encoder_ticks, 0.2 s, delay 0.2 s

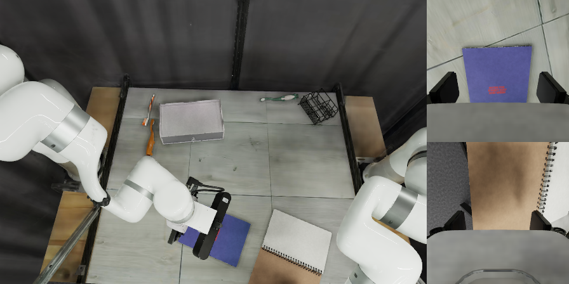R joints 49 58 14 113 -18 90 85, -406 -218 11, 53 -20 -82, 77 -28 57, 89. L joints -39 4 12 49 1 45 -6, -189 136 130, 5 -2 -100, 93 -35 6, 89. Camera -344 56 984, 44 1 -90, 4 -100 1
2606,2704,2204,3330,1838,3067,3015,89,1609,2098,2183,2608,2059,2561,1980,89

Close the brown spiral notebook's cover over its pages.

2593,2656,2204,3246,1839,3036,3018,89,1609,2098,2183,2608,2059,2561,1980,89
